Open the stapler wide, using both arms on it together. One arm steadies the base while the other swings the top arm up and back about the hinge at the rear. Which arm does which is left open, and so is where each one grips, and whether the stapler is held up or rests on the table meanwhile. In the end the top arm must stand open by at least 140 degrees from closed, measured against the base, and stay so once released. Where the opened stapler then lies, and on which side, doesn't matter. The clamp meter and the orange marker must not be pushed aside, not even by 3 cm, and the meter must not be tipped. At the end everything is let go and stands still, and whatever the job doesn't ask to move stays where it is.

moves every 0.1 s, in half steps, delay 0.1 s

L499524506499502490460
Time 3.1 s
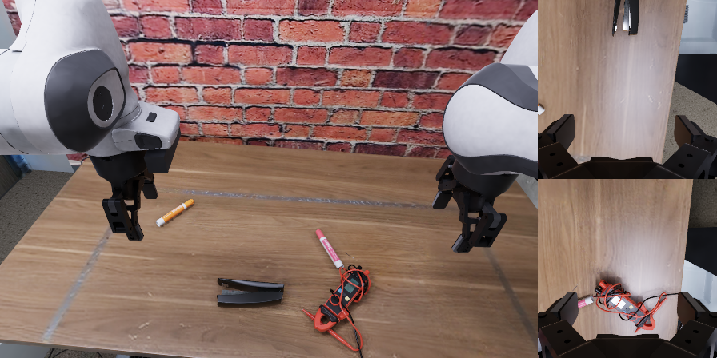C542 R572600335502600500495500400085e566516217 L445602340503600499501499400085e442515223

L497546512500502481460
L506592520498504461460
L513634524495506446460
L529668525493508435470
L542684523492510432479
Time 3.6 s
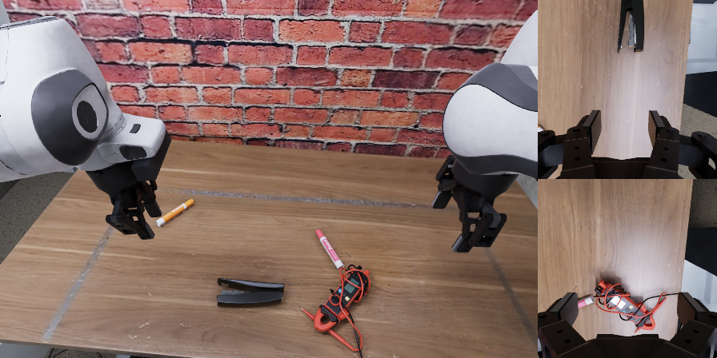C542 R572600335502600500495500400085e566516217 L445609343518598500499501400042e440513227

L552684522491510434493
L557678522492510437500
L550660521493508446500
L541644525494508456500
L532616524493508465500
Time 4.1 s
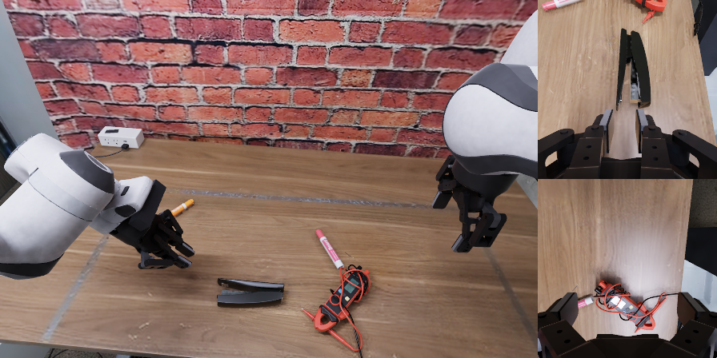C542 R572600335502600500495500400085e566516217 L456638344562579497494501400021e434507261

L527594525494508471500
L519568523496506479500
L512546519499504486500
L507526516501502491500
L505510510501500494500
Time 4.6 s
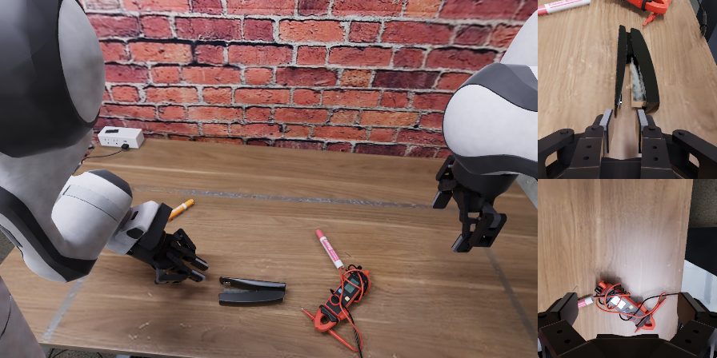C542 R572600335502600500495500400085e566516217 L462656347575566491489499401021e443514292

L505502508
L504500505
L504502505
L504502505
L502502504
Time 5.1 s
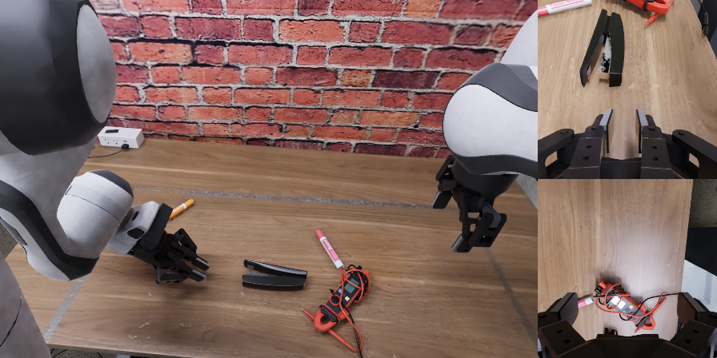C542 R572600335502600500495500400085e566516217 L462656347575565491489499401021e444515294

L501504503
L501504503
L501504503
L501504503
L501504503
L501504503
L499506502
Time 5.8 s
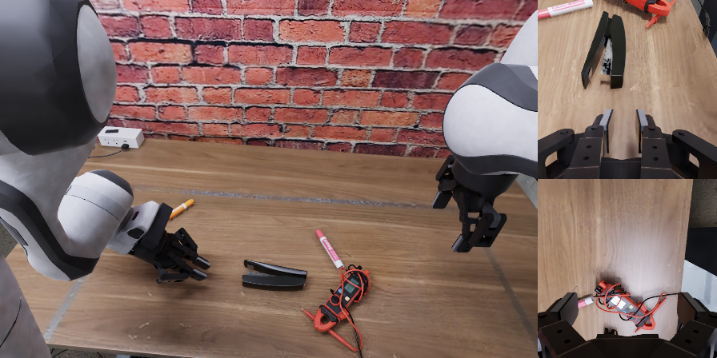C542 R572600335502600500495500400085e566516217 L463656348576565492489500401021e444515294

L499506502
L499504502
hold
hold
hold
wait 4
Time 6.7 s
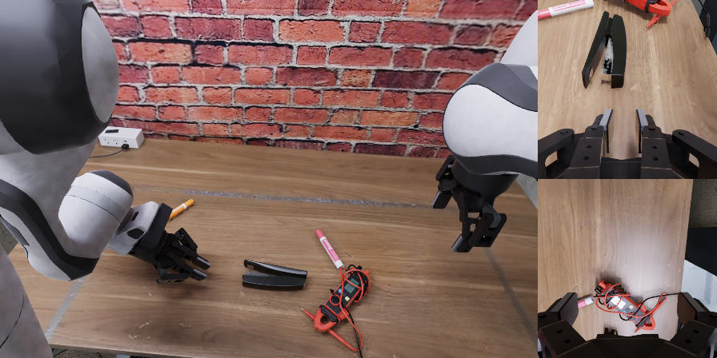C542 R572600335502600500495500400085e566516217 L462656348576564492490500401021e444515295

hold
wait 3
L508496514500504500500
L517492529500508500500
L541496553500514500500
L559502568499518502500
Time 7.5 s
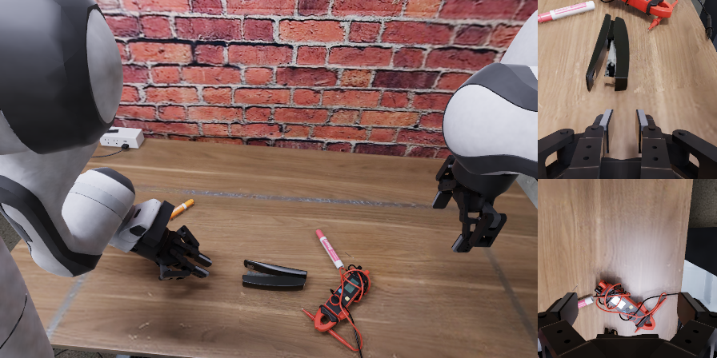C542 R572600335502600500495500400085e566516217 L464656350577564491487501401021e445516296

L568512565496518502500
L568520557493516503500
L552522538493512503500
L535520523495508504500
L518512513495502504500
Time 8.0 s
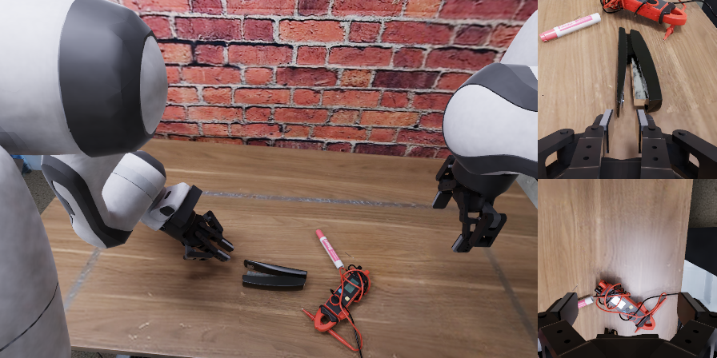C542 R572600335502600500495500400085e566516217 L475657360576563483476502403021e449520303

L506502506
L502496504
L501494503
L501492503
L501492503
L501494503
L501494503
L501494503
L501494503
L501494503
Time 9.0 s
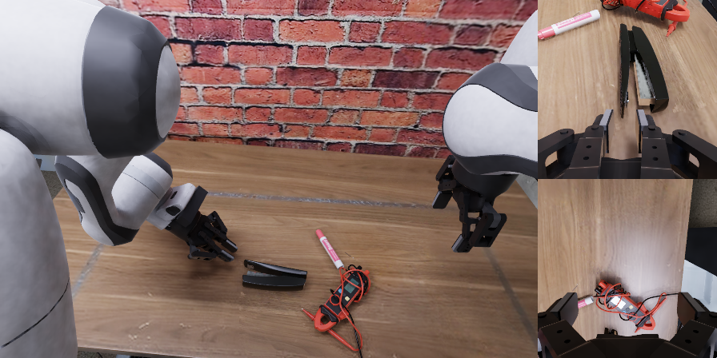C542 R572600335502600500495500400085e566516217 L477659361575563482475501403021e451522305

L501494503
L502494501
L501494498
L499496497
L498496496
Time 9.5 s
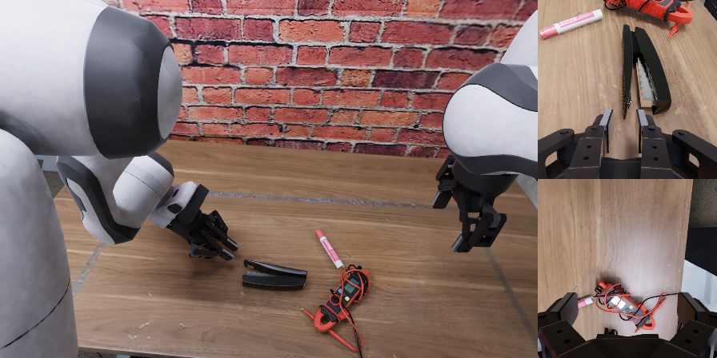C542 R572600335502600500495500400085e566516217 L477658362575564481476500403021e451522305

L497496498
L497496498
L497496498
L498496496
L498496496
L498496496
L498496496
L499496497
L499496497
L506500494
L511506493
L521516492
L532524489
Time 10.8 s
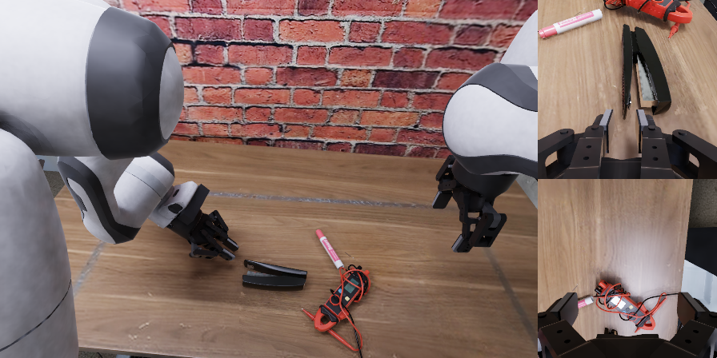C542 R572600335502600500495500400085e566516217 L478658362575564481476500403021e452522305

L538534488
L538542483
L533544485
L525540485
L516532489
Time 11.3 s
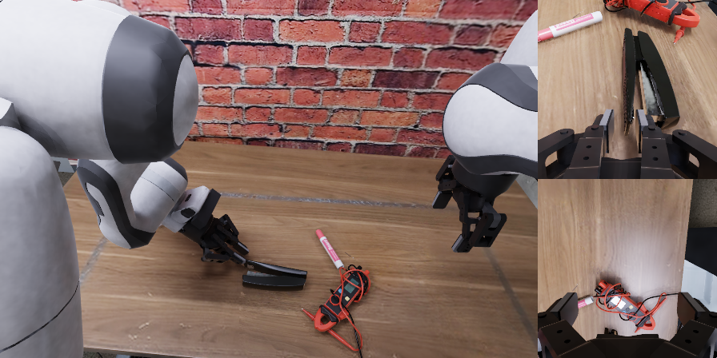C542 R572600335502600500495500400085e566516217 L484662361575563481476499403021e454523306

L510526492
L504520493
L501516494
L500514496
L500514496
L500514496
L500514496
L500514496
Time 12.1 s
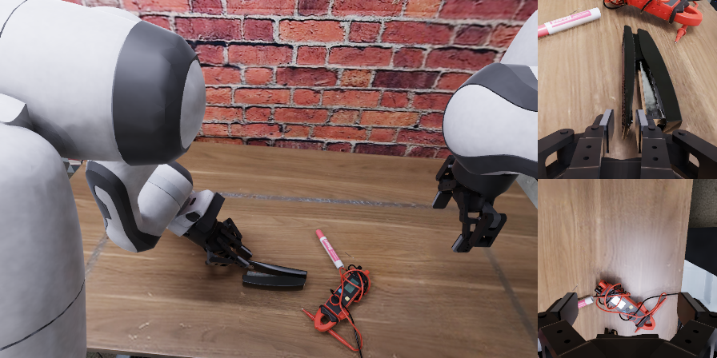C542 R572600335502600500495500400085e566516217 L486663360575564481477498403021e455524307

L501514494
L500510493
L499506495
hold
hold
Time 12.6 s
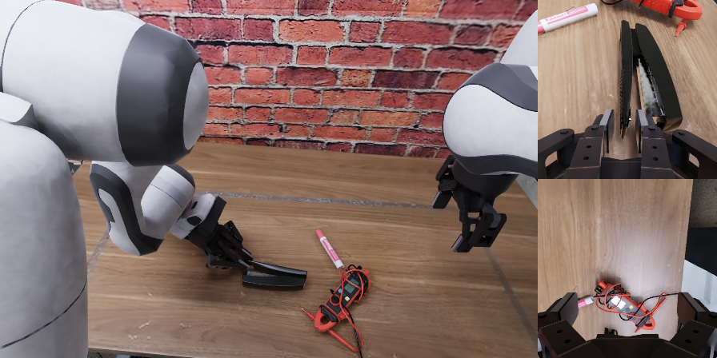C542 R572600335502600500495500400085e566516217 L486665360574564481476499403021e456525308

hold
R480504506500500500460 L497498501501498498479
R459510513500500500460 L498498499500498500479
R419520526500500500460 L498498499500500500481
R386532538499502502464 L499498497500500500494
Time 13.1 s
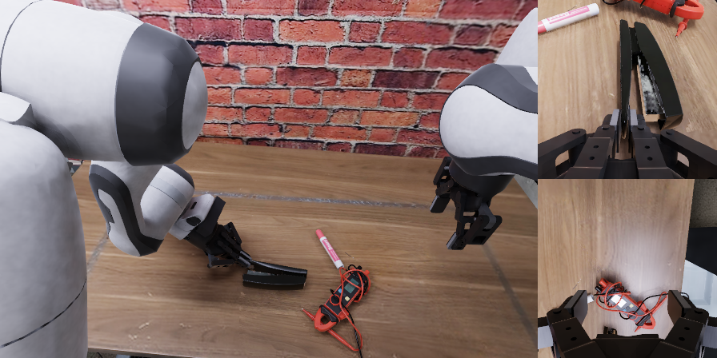C542 R570600335502600501496501400062e566515217 L486665360575564482476500403007e456525308

R362548547497504501478 L499498497500500500493
R352558551496504502489 L499498497500500500493
R352566555495504501500 L490498505
R353568558493504503500 L481498512
R353572558493504503500 L466498526
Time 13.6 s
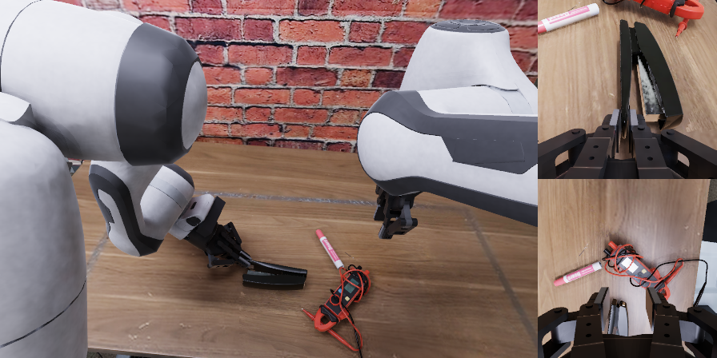C542 R546607342503600503496503400033e566512227 L486665360575564482477500403007e455525308

R352574560492506505500 L448498539
R351578557492506505500 L437498551
R351582557492506505500 L430498558
R352586555492504505500 L427498559496506500493
R355588555493504503500 L427500559496508500493
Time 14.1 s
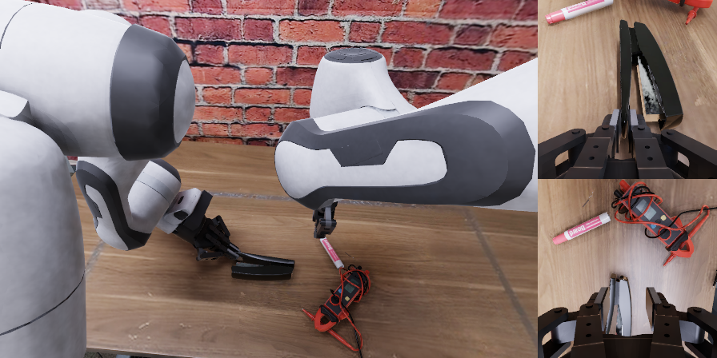C542 R522618350502600503495503400033e562507246 L478665365575564485479502402007e453526310

R358592557495504501500 L429500555495508501493
R360594558 L432500555495508501493
R361598556 L438498549493508500493
R361602556 L444498543493506500493
R362604554 L450498536492506502493
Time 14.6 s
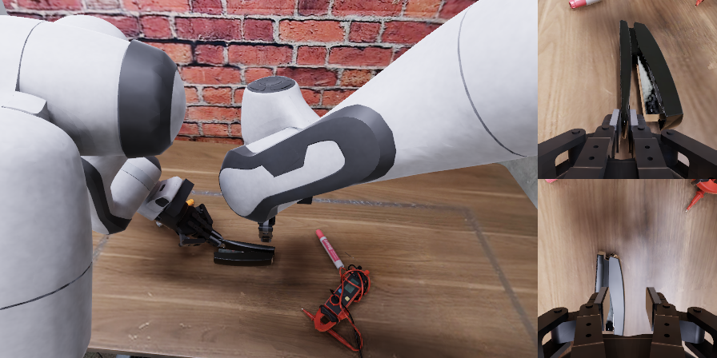C542 R495633358501600502494502400033e555511275 L466665376576564486479503402007e448531316

R365604554 L457498528492506502493
R378596550 L467496520492506502493
R391588549 L476498513491506504493
R415574544 L481496507491506504493
R430562539 L485496502491506504493
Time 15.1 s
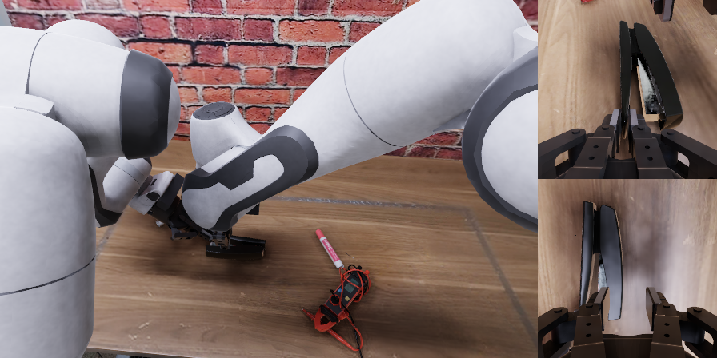C542 R473649364500600500494500400033e547523296 L461665380576563486479504402007e446534319

R454546530 L486496501491506504493
R468534525 L486496501491506504493
R482522517 L486496501491506504493
R492516514 L486496501491506504493
R497512510 L486496501491504504493
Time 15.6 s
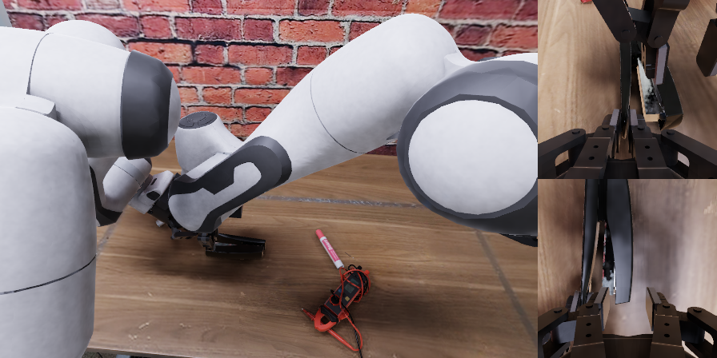C542 R465655368499600499494499400033e542529303 L461665380576563486478504402007e446534319

R499512509 L486496501491504504493
R499512509 L487498502493504503493
R500512507 L490496501493504503493
R499512506 L491496499493504503493
R499512506 L491496499493504503493
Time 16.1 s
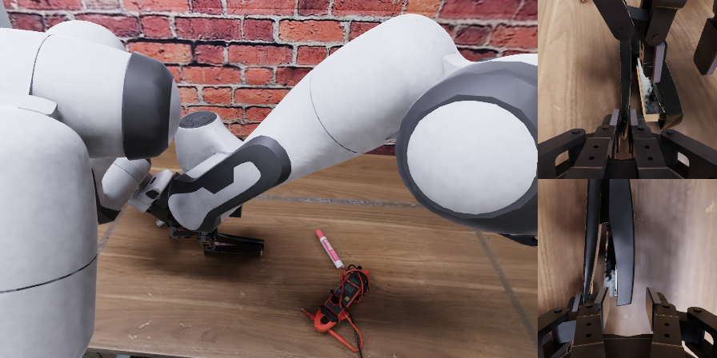C542 R465655368499600499494499400033e542530303 L460665381576564484477503403007e446534319

R499512506 L493498500493502503493
R499512506 L493496500493502503493
R499512506 L493496500493502503493
R499512506 L493498500493502503493
R498510503 L493496500493502503493
R499506502 L493496500493502503493
L493498500493502503493
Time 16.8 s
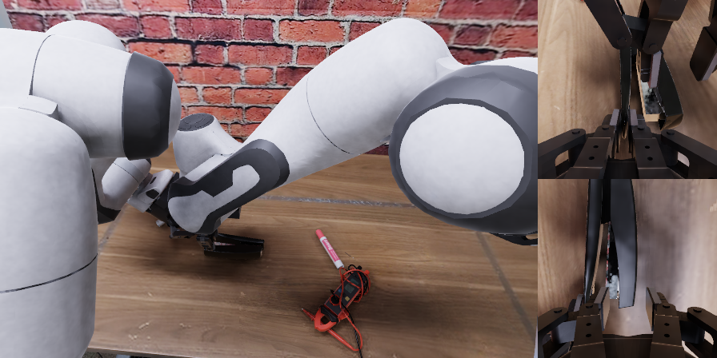C542 R464656369500600500493500400033e541531304 L460665381576564484478502403007e446534319

L493496500493504503493
R503496499 L493498500493504503493
R503496499 L493496500495502501493
L493498500495502501493
L494498499495502501493
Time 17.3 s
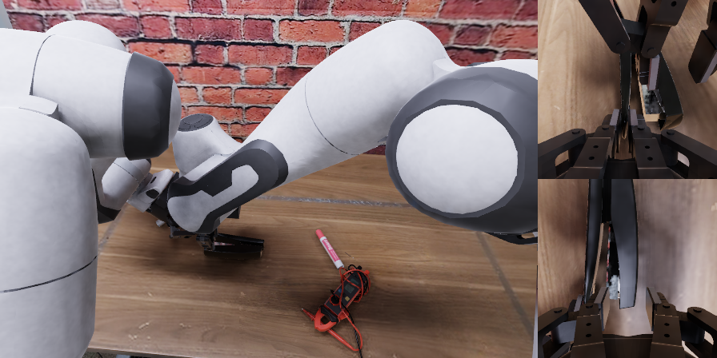C542 R464657369501600500493500400033e541531304 L460665381575564484477502403007e446534319

L494498499495502501493
L494498499495502501493
L494498499495502501493
L494498499495502501493
L493498500496502502493
L495498501
L497498501
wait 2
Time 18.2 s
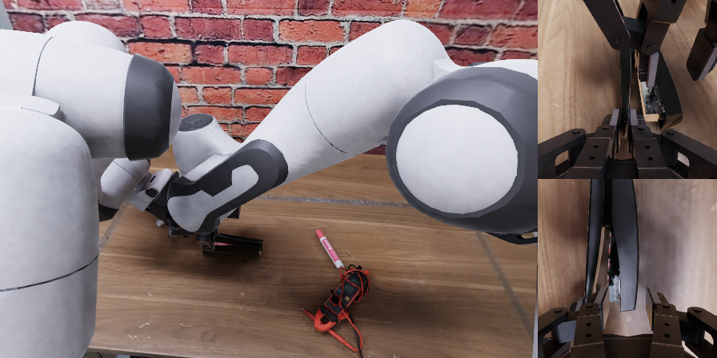C542 R464657369501600500493500400033e541531304 L459665381575564483477501403007e446535320

R504502498502498501500
R507508497502496501500
R508510495
R505516496
R504520498
R501524498
R499528502
